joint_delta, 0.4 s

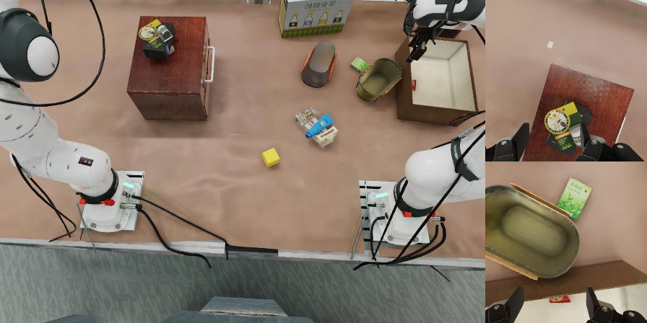R joints -5 7 -1 -126 0 134 -79, 542 -580 174, 1 0 -100, 96 -28 1, 74. L joints -10 7 -3 -83 2 90 -32, 582 399 461, 5 4 -100, 32 -95 -2, 61. Camera -248 27 1080, 34 2 -94, 4 -100 0

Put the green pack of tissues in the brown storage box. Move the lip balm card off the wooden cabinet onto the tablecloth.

R550578519584500490671508 L476431480382475542354501
